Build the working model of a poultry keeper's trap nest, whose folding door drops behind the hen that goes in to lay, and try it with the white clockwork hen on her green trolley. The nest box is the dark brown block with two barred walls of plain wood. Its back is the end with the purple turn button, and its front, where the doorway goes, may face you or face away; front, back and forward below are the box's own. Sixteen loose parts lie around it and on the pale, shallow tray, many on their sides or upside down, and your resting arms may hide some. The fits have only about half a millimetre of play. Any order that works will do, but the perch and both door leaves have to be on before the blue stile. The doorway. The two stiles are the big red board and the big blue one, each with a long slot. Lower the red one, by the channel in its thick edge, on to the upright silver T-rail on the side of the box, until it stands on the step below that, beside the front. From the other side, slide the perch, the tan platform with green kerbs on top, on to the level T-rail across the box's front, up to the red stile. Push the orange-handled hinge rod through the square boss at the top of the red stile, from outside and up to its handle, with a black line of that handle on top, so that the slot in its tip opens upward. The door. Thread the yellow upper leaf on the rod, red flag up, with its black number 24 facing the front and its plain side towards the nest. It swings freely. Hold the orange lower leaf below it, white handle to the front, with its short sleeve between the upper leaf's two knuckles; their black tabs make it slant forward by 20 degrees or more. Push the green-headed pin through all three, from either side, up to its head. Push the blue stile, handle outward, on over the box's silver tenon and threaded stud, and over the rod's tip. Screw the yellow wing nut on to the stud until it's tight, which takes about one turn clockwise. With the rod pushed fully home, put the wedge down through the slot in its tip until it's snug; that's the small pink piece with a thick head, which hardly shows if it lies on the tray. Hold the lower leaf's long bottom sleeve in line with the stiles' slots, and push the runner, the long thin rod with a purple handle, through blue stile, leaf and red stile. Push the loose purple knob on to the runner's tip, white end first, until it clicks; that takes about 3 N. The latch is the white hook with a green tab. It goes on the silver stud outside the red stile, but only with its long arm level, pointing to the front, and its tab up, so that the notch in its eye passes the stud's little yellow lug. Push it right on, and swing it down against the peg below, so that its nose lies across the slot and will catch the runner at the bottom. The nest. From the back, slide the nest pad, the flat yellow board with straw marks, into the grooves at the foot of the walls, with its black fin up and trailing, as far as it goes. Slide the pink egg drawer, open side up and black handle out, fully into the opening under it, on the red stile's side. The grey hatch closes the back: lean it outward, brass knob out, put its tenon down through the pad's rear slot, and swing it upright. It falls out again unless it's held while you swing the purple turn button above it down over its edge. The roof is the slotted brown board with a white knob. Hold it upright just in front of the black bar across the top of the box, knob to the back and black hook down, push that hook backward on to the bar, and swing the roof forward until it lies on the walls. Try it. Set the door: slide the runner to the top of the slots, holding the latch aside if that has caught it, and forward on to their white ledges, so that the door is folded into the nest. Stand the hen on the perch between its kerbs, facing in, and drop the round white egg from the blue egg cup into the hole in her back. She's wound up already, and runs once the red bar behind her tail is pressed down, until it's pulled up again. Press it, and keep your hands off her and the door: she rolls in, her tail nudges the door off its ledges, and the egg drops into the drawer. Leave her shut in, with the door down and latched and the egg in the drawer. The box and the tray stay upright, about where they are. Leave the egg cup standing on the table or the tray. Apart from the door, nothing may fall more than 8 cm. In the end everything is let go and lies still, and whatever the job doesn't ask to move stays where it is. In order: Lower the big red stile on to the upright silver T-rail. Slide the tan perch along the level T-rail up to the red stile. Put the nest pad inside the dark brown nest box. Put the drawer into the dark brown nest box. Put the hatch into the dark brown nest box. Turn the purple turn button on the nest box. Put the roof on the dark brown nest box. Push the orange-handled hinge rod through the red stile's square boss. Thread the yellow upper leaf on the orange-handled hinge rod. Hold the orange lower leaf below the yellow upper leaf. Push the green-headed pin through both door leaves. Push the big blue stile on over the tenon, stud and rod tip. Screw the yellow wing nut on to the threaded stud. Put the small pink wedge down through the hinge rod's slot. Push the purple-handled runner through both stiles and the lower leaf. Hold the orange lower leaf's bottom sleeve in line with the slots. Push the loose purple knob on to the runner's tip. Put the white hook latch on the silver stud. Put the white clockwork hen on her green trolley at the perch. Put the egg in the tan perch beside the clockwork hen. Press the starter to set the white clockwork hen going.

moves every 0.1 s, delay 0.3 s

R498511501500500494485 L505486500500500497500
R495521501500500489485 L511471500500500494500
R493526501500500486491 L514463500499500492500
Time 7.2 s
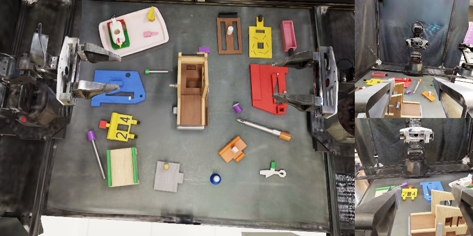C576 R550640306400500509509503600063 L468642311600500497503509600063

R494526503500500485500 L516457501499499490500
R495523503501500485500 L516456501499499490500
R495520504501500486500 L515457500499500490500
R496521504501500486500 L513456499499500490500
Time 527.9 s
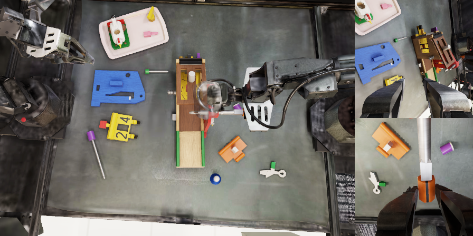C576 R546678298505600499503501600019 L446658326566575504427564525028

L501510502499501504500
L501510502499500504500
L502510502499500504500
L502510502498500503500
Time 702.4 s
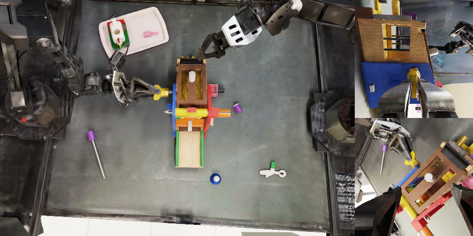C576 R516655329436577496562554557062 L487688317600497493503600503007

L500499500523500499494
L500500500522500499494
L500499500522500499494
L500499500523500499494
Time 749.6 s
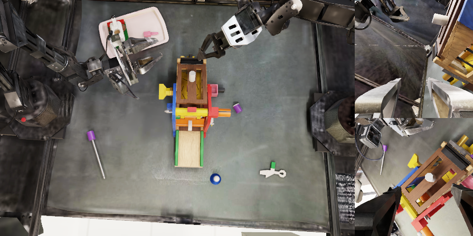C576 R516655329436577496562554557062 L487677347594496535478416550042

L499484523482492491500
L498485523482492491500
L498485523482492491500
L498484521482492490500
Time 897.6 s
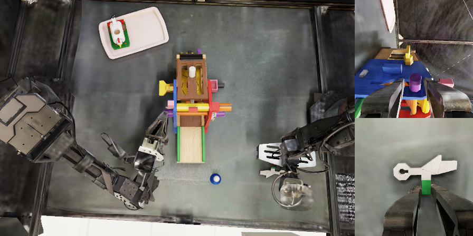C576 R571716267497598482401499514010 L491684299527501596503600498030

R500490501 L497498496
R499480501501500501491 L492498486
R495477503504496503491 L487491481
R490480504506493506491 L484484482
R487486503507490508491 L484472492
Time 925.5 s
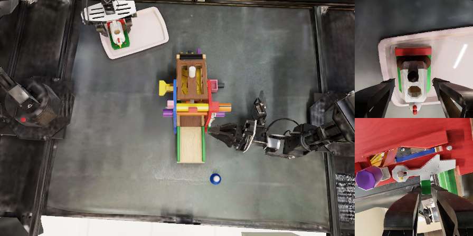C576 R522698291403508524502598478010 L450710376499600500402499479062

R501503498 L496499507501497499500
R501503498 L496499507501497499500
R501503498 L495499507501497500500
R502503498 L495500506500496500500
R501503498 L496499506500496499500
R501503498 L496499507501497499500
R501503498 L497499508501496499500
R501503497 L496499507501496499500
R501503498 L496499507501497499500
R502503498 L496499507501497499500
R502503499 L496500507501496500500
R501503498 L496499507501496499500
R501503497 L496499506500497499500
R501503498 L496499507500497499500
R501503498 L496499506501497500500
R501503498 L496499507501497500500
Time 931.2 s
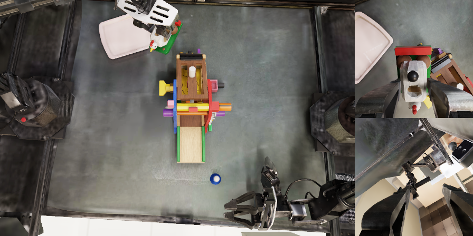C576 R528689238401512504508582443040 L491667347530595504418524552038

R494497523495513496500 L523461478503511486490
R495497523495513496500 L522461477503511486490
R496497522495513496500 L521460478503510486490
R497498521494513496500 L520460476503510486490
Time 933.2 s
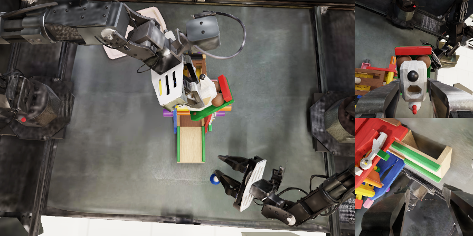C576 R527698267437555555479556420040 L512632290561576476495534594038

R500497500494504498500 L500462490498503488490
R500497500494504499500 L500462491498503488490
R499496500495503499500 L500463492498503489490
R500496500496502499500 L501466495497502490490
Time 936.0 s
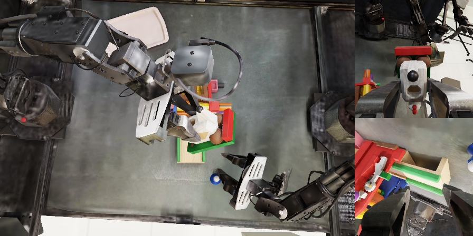C576 R529699268449568553472545415040 L510621274565568465517532593038

L503478508497497494490
R501501499496503499500 L499470495497502491490
R503502498492506497500 L495461483498506488490
R504503497489508496500 L492453473497509485490
R503503497492506497500 L494457481497506487490
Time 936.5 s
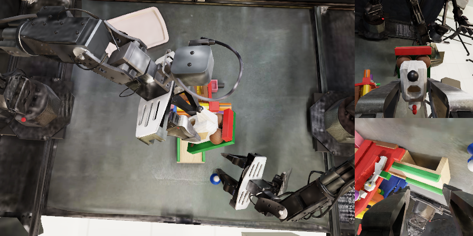C576 R529699268450568553471545415040 L510621274565568465518532593038

R503502496492506497500 L492457482496506487490
R503503494490507497500 L491454482496507486490
R504503493488508496500 L488450477496509485490
R503502495491506498500 L490455484495506487490
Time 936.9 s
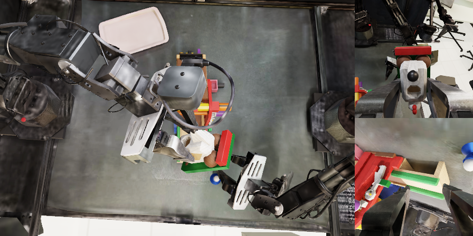C576 R530700267457576549467538414040 L507616263565563458530529591038

R502501492490506497500 L489456484496506487490
R502500488487507497500 L488455483497508486490
R501499489487507497500 L489457485497507487490
R501498487485508497500 L494471489501507489490
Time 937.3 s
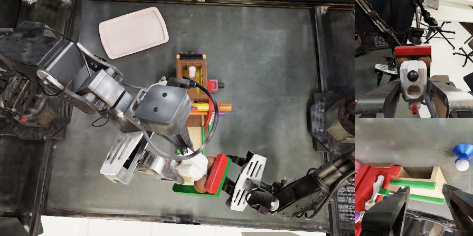C576 R531700265464582544461529413040 L503609254565558451543526587038

R500497483482509497500 L501485496506507490490
R498495480481509497500 L509502505511507493490
R497494479481509498500 L516516510514506496490
R498495485486507498500 L515510511509503497490
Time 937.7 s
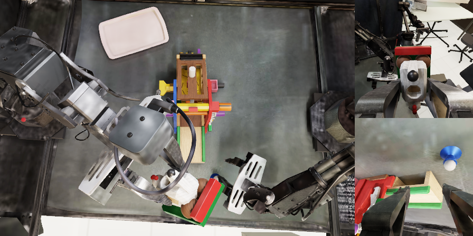C576 R531700261472590532454517413040 L499605247563556446555517582038

R497502489489505499500 L516510514509503497490
R495507491491504499500 L517515516512505497490
R496507493493503500500 L516510516509503498490
R498506495496502499500 L516511518509503498490
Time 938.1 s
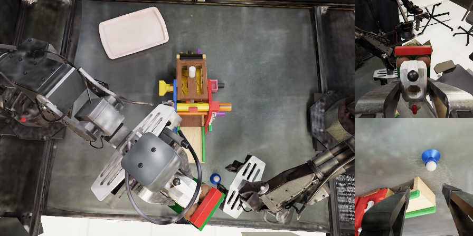C576 R530699256476595518448504415040 L501615248557565450564503577038

R500505497 L516515518511505498490
R501505498 L514508516508503498490
R501504497 L514512517509503499490
R501504498 L515516520511505499490
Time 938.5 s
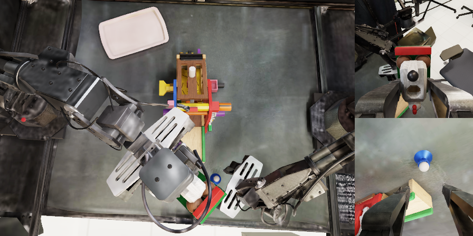C576 R529699255476596514446499416040 L504626251551575457571492570038

R501505498 L514508516507504499490
R501505498 L514511519508504500490
R501505498 L514517521511507500490
R501504498 L513523523513509502490
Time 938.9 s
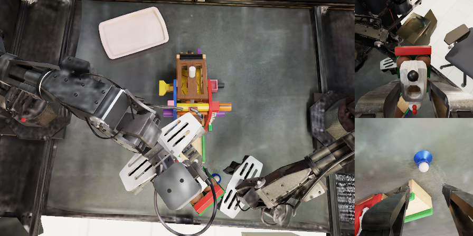C576 R529699255476596513446499416040 L506636254544583465577485561038

R501505498 L513524525513510502490
R501504498 L511524526512510503490
R501505498 L510524526512510504490
R501505498 L508525526512510505490
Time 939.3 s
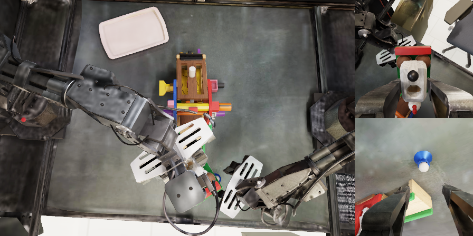C576 R529699255476596513446499416040 L507647259534591474587481546038

R501505498 L508525527511511506490
R501505499 L507523528510511506490
R501505498 L506523528510511507490
R501505498 L504521527509511507490
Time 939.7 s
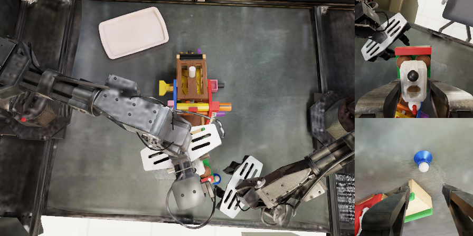C576 R529699255476596513446499416040 L507660265521597485595484526038

R501505498 L503522527509512507490
R501505498 L504524524506509506490
R501505498 L505528521504506505490
R501503498 L505521517502502503490
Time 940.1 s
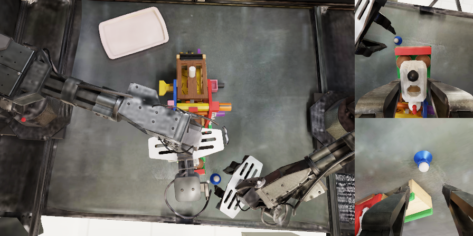C576 R529699255476596513446499416040 L505672272506600497600494505038

R500502499 L506520513
L507520511
L507521510499498498490
L508517511499497498490
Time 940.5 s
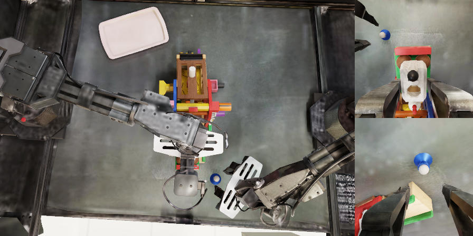C576 R529700255478597513446499416040 L505682275499600501600501497038

L507508510499497498490
L509504511498497497490
L509504512498497497490
L509504512499497498490
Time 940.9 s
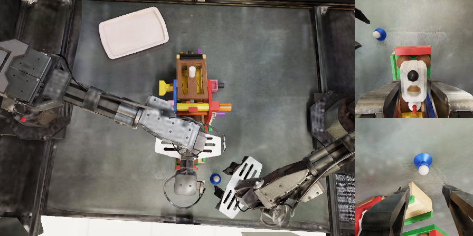C576 R529700255478597513446499416040 L505690276498600502600502496038

L510503512499496498490
L509502511499497498490
L509502511498497497490
L509501511498497497490
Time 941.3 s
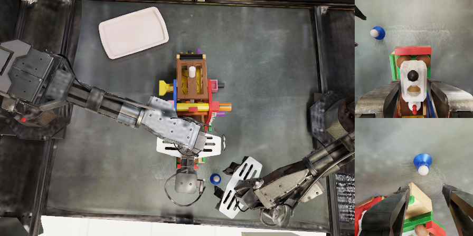C576 R529700255478597513446499416040 L505694277498600502600502496038

L509500511499496498490
L508497510498496498490
L508494509498496498490
L508493508498496497490
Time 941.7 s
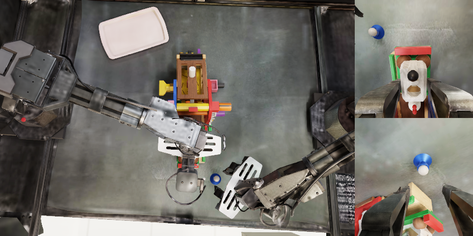C576 R529700255478597513446499416040 L506696277499600502600501496038

L507493509498497498490
L507493508498497498490
L507492508498497498490
L507493508499496497490
L508492508499496497490
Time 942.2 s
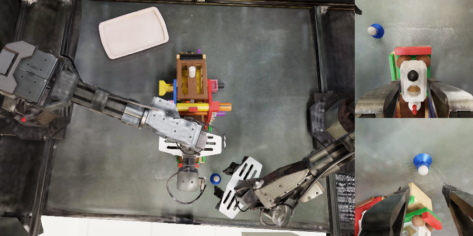C576 R529700255478597513446499416040 L506697277499600502600501495038

L507492508498496497490
L507492508498496498490
L507492507498496497490
L507492507498496497490
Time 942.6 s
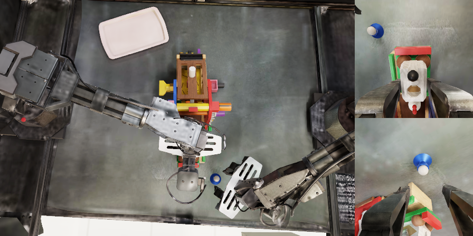C576 R529700255478597513446499416040 L506697278499600502600501495038

L507492508498496498490
L507491508498496498490
L507491508498496497490
L508491508498496497490
L508491508498496497490
L508491508498496497490
R499505501 L509491509498496497490
R499510502 L510491511498495497490
R499515503 L511491512498495497490
R501517504501500499500 L511491512498494496490
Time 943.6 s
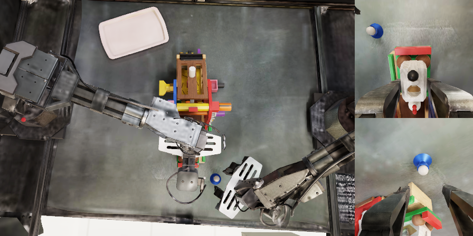C576 R529700255478597513446499416040 L506697278498600502600502495038

R502517505 L512490512497494496490
R503515504 L512490512497494496490
R503513504 L512491512497494496490
R503513504 L511490512497495496490
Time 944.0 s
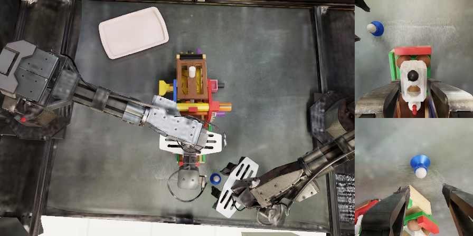C576 R528704255477596513446498416040 L507697279499600502600501497038

R502513505 L510491511498495496490
R503513505 L509492509498496497490
R504510504 L508492509498496497490
R504509504 L508493509498496497490
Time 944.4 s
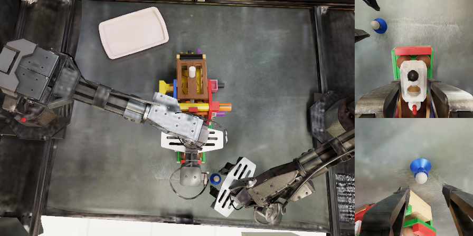C576 R527707255477596513446498416040 L508697280500600501600500498038

R504509503 L507494508498496497490
R504509504 L508494509498496497490
R504509504 L507495508498496498490
R505508504 L507494508498496498490
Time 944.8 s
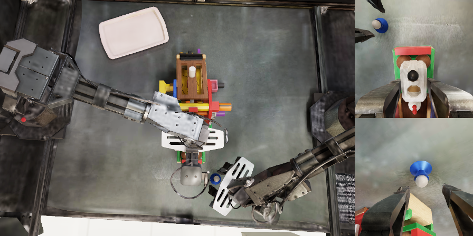C576 R526709255477596513446498416040 L508698280500600501600500498038

R505506503 L507493508498496497490
R505505504 L507493508498496497490
R505505504 L507492508498496497490
R505504503 L507491508498496497490
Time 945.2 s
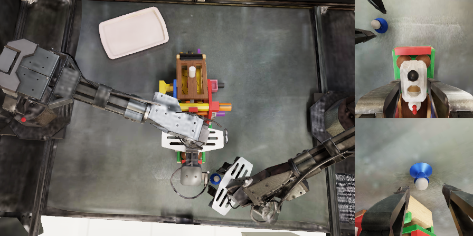C576 R526710256477596513446498416040 L508698280500600500600500499038

R505504503 L507491509499496497490
R505504503 L508491508498496497490
R505504503 L507492508498496498490
R505504503 L507491508498496497490
R505504503 L507491508499496497490
R505504503 L508491508498496497490
R505504503 L507491508498496497490
R505504503 L507491509498496498490
R505504503 L507492508498496498490
R505504503 L508491508498496497490
R505504503 L508491508498496497490
R504503502 L508491508498496497490
R503502502 L508491508498496497490
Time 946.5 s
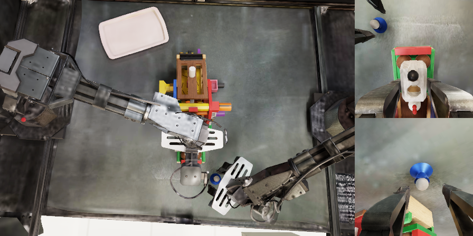C576 R526711256477596513446498416040 L508699280500600501600500499038

R503502502 L508491508498496497490
R503503502 L508491508498496497490
R503503502 L508491508498496497490
R503502502 L508491508498496497490
R503502502 L508491508499496497490
R503502501 L508490508498496497490
L507491507498496497490
L506491506499497497490
L506491505499497497490
